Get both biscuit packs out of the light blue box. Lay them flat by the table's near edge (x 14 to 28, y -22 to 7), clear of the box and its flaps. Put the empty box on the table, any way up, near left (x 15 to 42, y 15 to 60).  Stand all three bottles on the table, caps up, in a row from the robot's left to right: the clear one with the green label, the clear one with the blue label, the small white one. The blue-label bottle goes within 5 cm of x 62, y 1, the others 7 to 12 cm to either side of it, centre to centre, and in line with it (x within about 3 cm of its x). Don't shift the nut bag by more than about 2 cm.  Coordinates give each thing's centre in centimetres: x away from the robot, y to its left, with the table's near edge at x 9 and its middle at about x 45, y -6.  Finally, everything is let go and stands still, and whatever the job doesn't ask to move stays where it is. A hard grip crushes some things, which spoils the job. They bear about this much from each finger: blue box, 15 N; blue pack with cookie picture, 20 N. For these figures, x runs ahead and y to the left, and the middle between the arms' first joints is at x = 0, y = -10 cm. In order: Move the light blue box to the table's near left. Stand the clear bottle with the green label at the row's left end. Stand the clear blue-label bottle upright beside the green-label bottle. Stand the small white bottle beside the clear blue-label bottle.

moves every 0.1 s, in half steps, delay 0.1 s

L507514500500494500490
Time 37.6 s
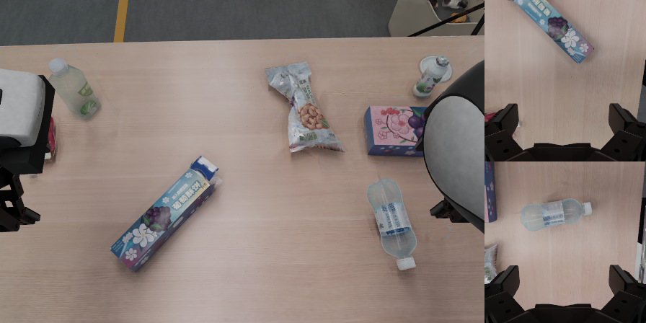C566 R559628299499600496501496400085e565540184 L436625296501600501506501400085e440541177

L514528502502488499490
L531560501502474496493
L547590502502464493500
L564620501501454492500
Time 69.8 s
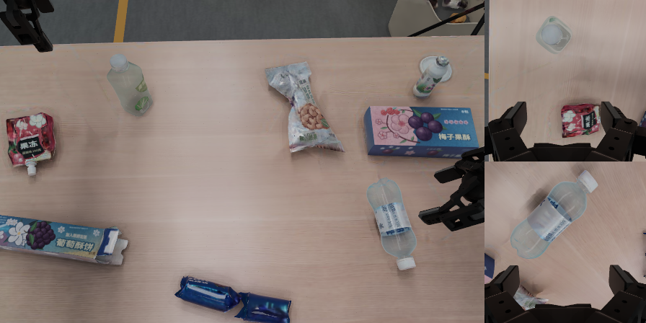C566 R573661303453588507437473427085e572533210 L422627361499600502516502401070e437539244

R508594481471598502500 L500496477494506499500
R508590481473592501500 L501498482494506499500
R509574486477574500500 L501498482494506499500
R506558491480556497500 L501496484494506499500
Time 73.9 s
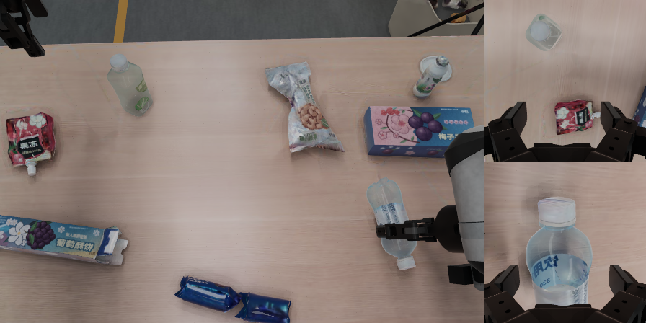C566 R570689299461590520408462487085e569535237 L422627358500600500514500401070e437538242

R501520504
R502508506
R502500506
R501498504503498500460
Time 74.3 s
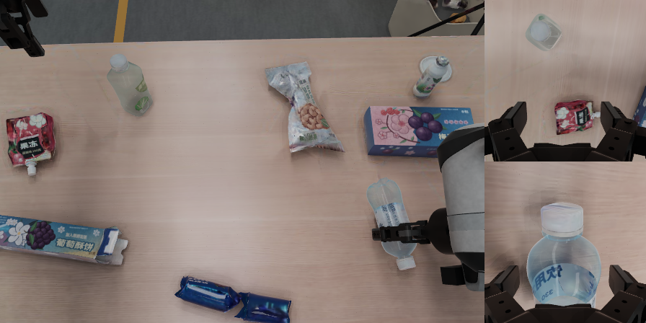C566 R570692299461590518408463487085e567536242 L422627358500600500514500401070e437538242

R501498504503498500460
R500498503503498500460
R500498503503498500460
R500498503503498500460
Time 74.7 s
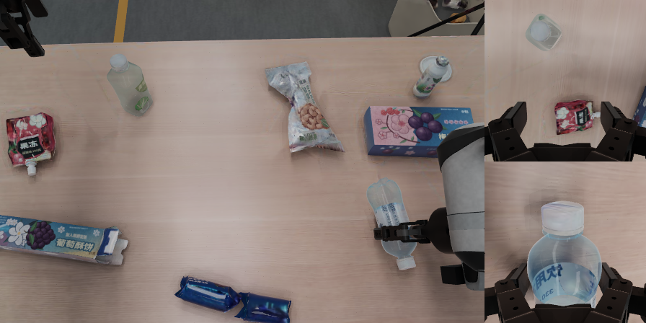C566 R570692299461590518408463487061e567536243 L422627358500600500514500401070e437538242

R500498503503498500460
R500498503503498500460
R500498503503498500460
hold
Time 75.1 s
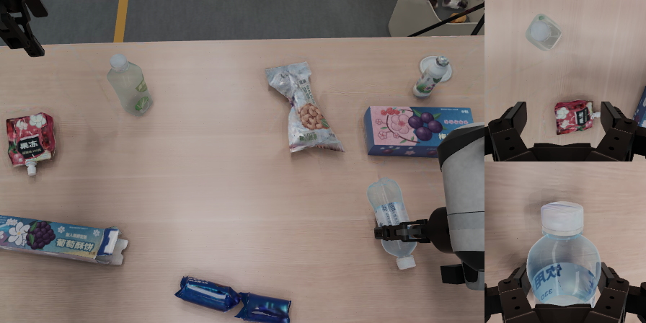C566 R570692299461590519408463487060e567536243 L422627358500600500514500401070e437538242

hold
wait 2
R499480506
R500460507
R489418519496504505490
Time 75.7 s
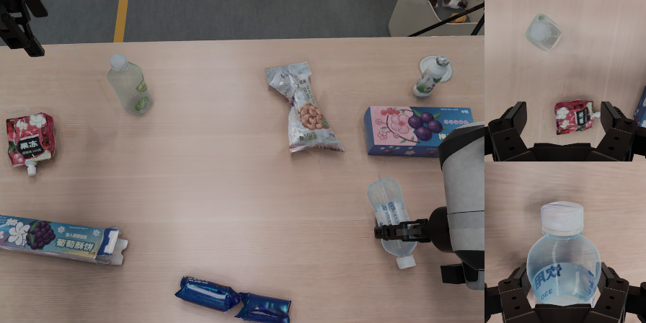C566 R570691300461590519408464486060e568535240 L422627358500600500514500401070e437538242

R478380527493510508490
R443362541483524521490
R408358548476538534490
R386374549466546541490
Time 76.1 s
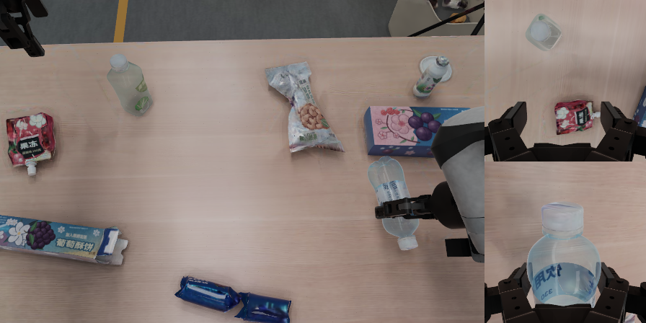C566 R564676308456589516410457496060e569533229 L422627358500600500514500401070e437538242

R382390553457548543490
R383410557452548542490
R383424564450548543490
R378438574448550545490
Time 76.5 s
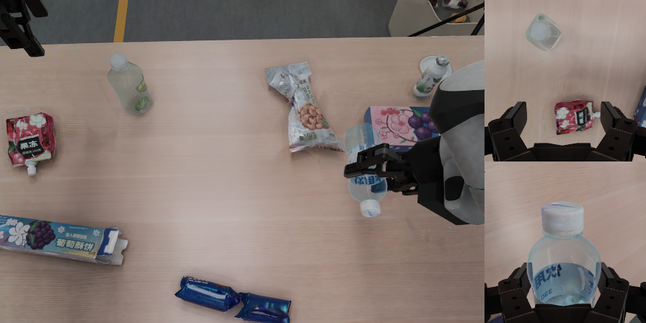C566 R546661318441580513425440526060e568533223 L422627358500600500514500401070e437538242

R374452579448550545490
R372468586446550544490
R371480588446548544490
R371490594446548544490
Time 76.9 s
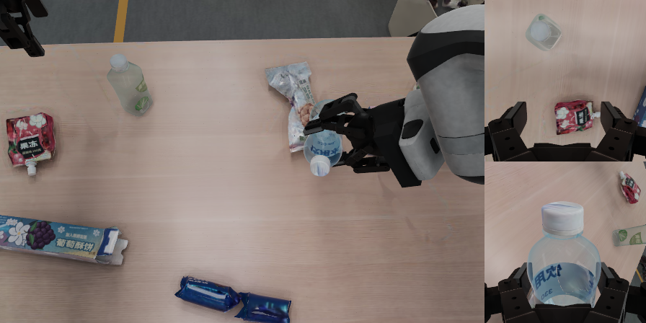C566 R526653329427567513450435557060e565534231 L422627358500600500514500401070e437538242

R370496597446548544490
R371498601447548546490
R369498603448548545490
R371500604448548545490
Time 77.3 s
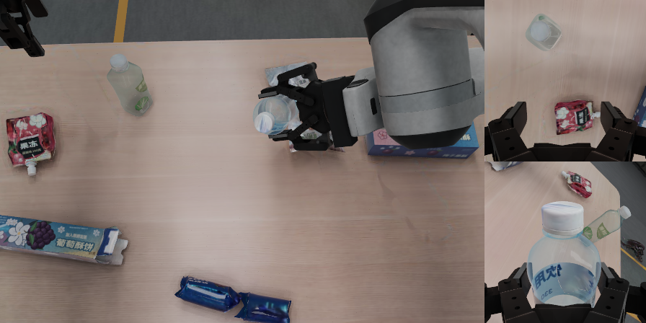C566 R506653343417553519483443581060e559537245 L422627358500600500514500401070e437538242

R369500605450548546490
R372508606450548546490
R376518608450548546490
R381538608450548543490
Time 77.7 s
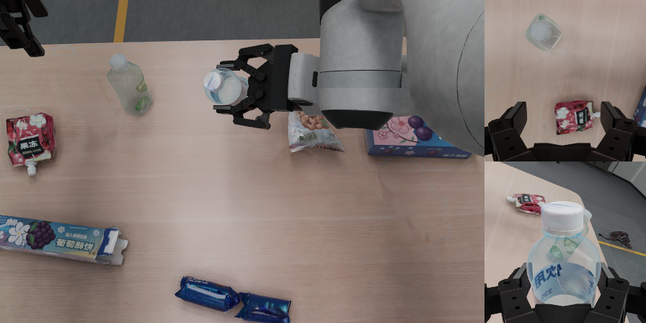C566 R485653356412537530516464592060e552544257 L422627358500600500514500401070e437538242

R383552610450548543490
R395572603454544538490
R406586595458540534490
R440584573471526522490e481586587
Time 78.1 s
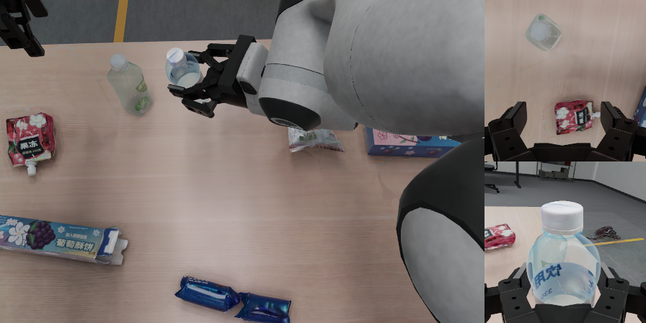C566 R467662367414527543542491590060e545554270 L422627358500600500514500401070e437538242

R470578556483516513490e499574574
R496546544490510507490
R510516540496508505490
R513494533
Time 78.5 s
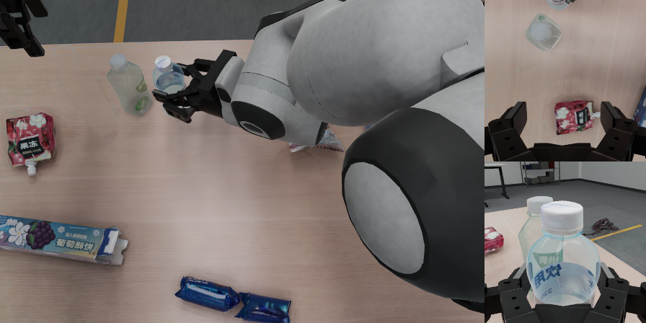C566 R462674371415526546548501588060e542562278 L422627358500600500514500401070e437538242

R509484526
R507482520
R508486517
R510488513
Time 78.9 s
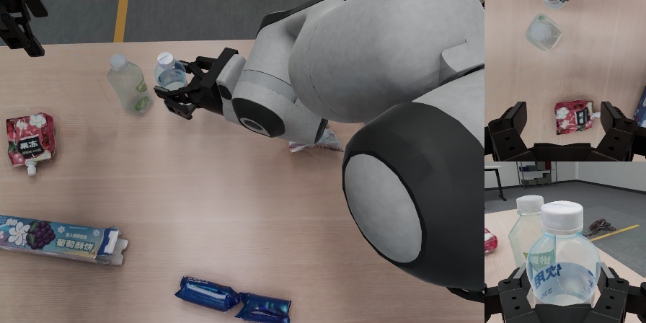C566 R462673373415526547549501587060e542564279 L422627358500600500514500401070e437538242

R509492508
R507496502
R506496501
R503496500
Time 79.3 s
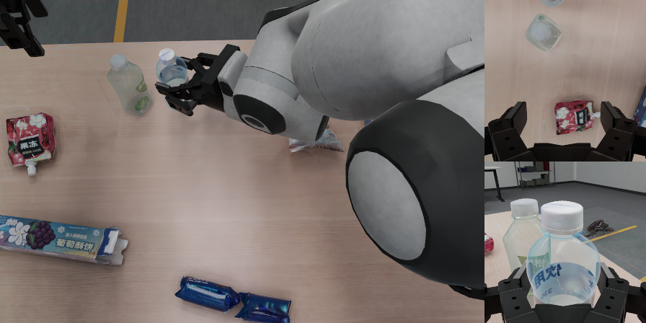C566 R463673374416525547549501587060e543564279 L422627358500600500514500401070e437538242

R503496500
R504496502
R506496501
R506496501
R506496501
R506496501
R506496501
R506496501
R503496500
hold
R500496497
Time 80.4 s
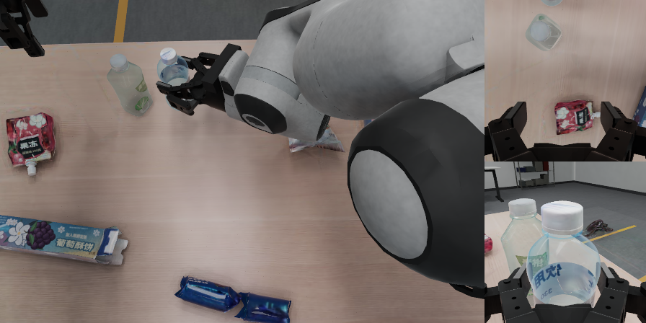C566 R464672374416525548550501587060e543564280 L422627358500600500514500401070e437538242

R499496496
R499498496
R500498497
R497506500
R494516499
R494522499
R494528499
R494526502e510520520
R494520502e511518517
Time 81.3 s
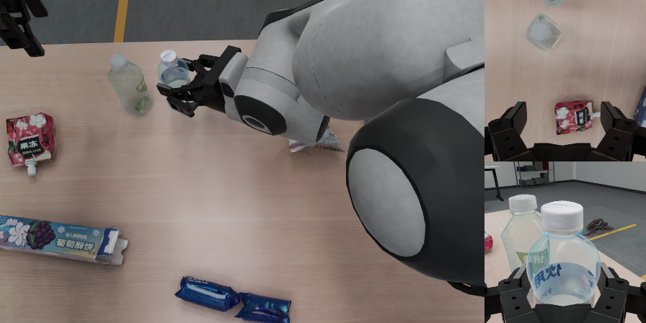C566 R463675374416526548550501587060e543564280 L422627358500600500514500401070e437538242

R495512504503498500525
R496510505502498499525
R498508504502498499525
R497510502502498499519
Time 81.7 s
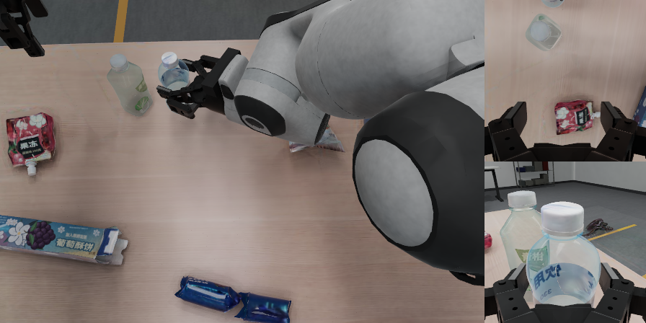C566 R463675374416525548550501587074e545565281 L422627358500600500514500401070e437538242

R496510501500496500510
R496510501
R496510501
R496510501
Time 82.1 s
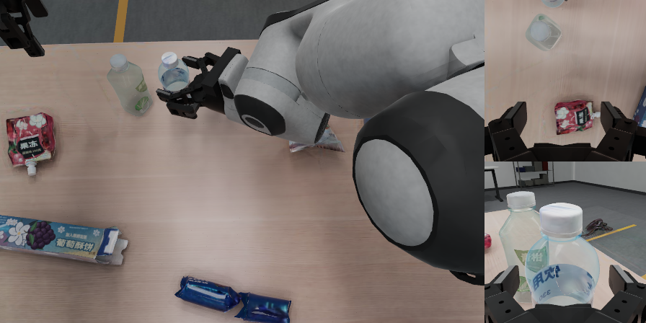C566 R463675374416525548550501587085e545565281 L422627358500600500514500401070e437538242

R496510498
R497510500
R497508500
R497504500
hold
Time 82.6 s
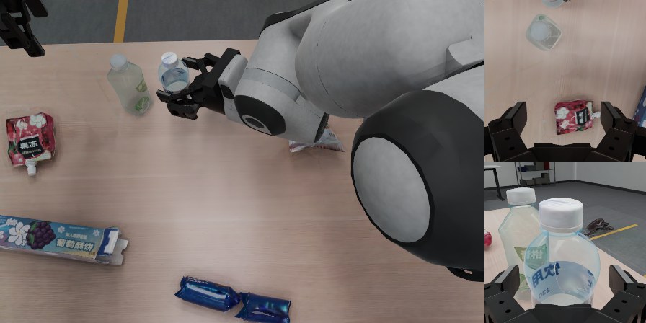C566 R463676375416526547549501587084e545566282 L422627358500600500514500401070e437538242

R513494490
R531486481
R566470462
R598450437
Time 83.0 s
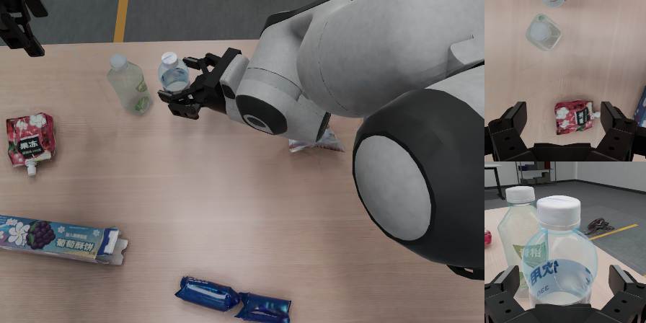C566 R466676374416526547549500587084e547564281 L422627358500600500514500401070e437538242

R634438425500506503500e572406430
R660430416500512503500e577396413
R677440422498522501500
R685454429500528500500
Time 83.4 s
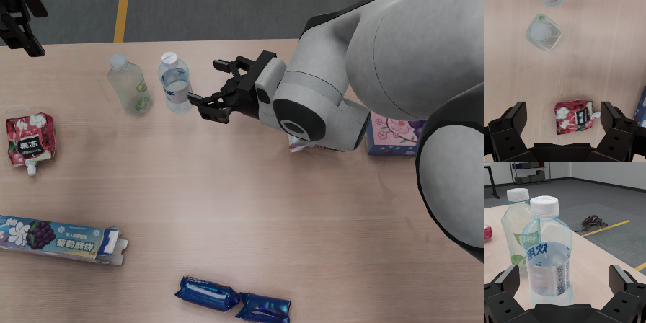C566 R486671369419528552554501584084e555556275 L422627358500600500514500401070e437538242

R685466436500534500500
R684470445500538500500
R685472449500542500500
R684470455501542502500
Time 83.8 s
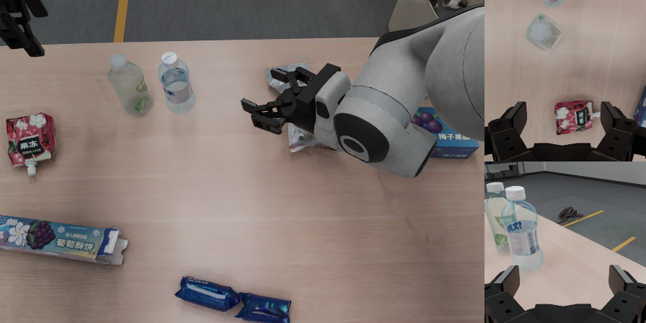C566 R514670363429532563567502574084e563548266 L422627358500600500514500401070e437538242

R684470457501544502500
R682470459503544500500
R681470460503544500500
R681470460504544502500
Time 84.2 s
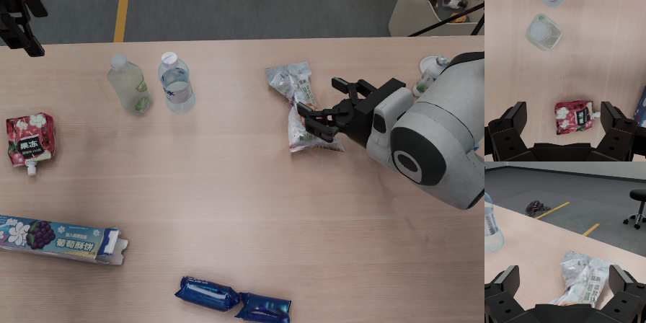C566 R542670359444535575581502559084e568543259 L422627358500600500514500401070e437538242

R679470461504544502500
R680470463504544502500
R679472464504544502500
R677472465503546500500
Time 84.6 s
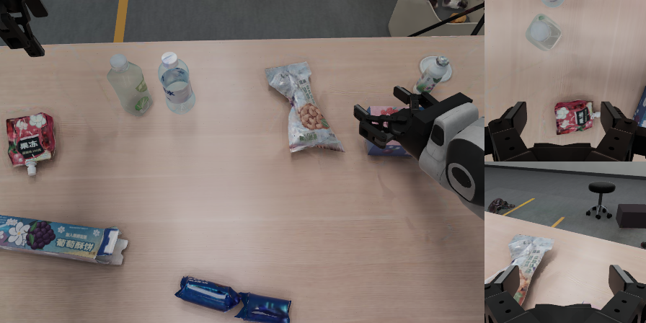C566 R570669356461537584591501542084e573541254 L422627358500600500514500401070e437538242

R674476470501546502500
R673482473501546502500
R638504513501538502500
R605526551500532503500
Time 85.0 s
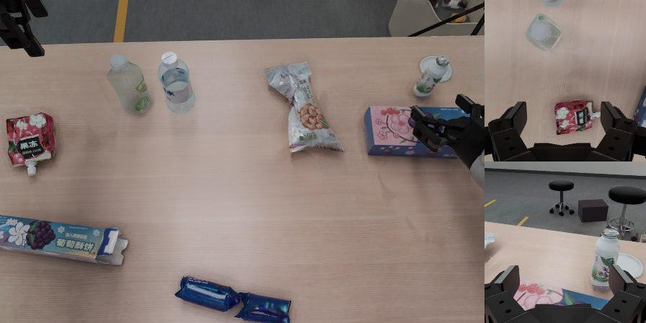C566 R597667353480537591597499522084e577541253 L422627358500600500514500401070e437538242

R558538572500522503500
R523550576497512502500e529544571
R506542554497508502500e523534553
R503528533498506501500
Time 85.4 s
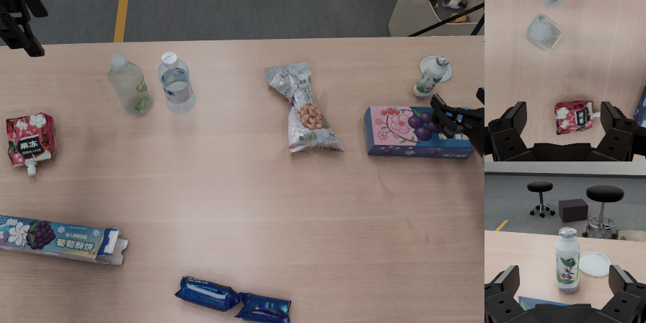C566 R602672362484537592599501516084e581544258 L422627358500600500514500401070e437538242

R510514513500508500500
R514504502502508499500
R514498499500508497500
R512496499500508497500
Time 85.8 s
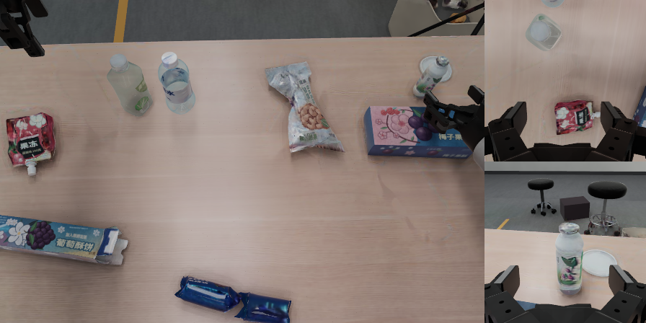C566 R602674364484537591599502516084e582547261 L422627358500600500514500401070e437538242

R509496498502506499500
R507496500502506499500
R507496500502506499500
R507496500502506499500
R508498497502506499500
R508498497502506499500
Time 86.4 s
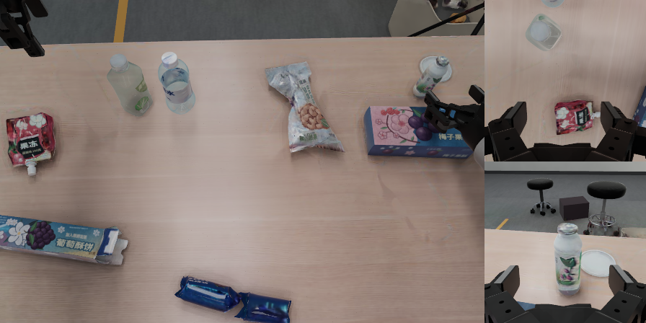C566 R602674364485537592599501516084e582547261 L422627358500600500514500401070e437538242

R506498498502506499500
R505498496
R505498496
R505498496
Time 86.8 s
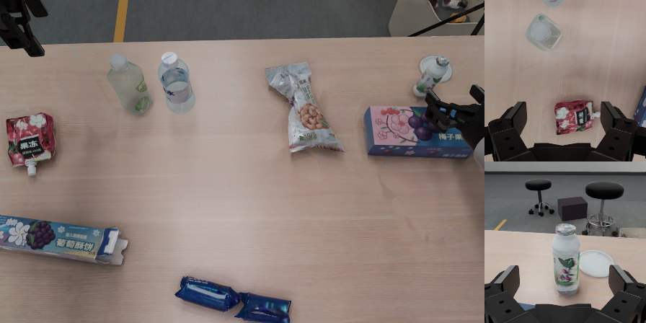C566 R603674364486537592599501515084e582547261 L422627358500600500514500401070e437538242

R505498496
R505498496
R502500496
R499500496
